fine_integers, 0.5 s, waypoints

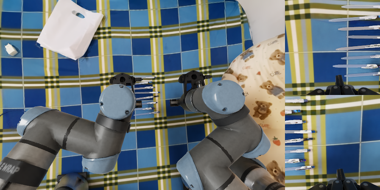R 366 -226 138, 0 0 -100, -3 -100 0, 0. L 374 9 138, -1 0 -100, -3 -100 0, 1. Camera 355 -28 734, 10 -6 -99, -9 -100 5
36615,-22596,13826,-31387,460,55,45,37379,924,13758,-31390,440,124,56

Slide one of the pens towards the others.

32941,-17278,4773,-31397,7,-116,14,35770,4765,4711,-31406,-23,-40,44
